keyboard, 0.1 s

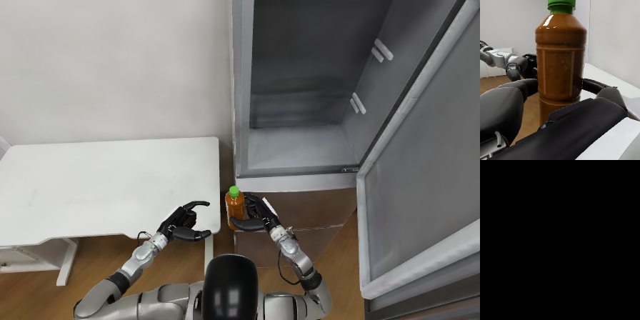R -6 775 402, -99 -6 15, 15 5 99, 58, tips -2 72 196, 1 150 198, -6 101 122, -28 105 122, -47 110 119. L -111 788 376, 99 -8 13, -13 2 99, 94, tips 19 52 197, 23 165 202, 23 99 124, 44 101 121, 65 103 122. Camera 1087, 1 78 62, 100 -1 0

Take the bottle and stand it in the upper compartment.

R> d7 r11 w5 e1 x39 L> a6 f2 z7
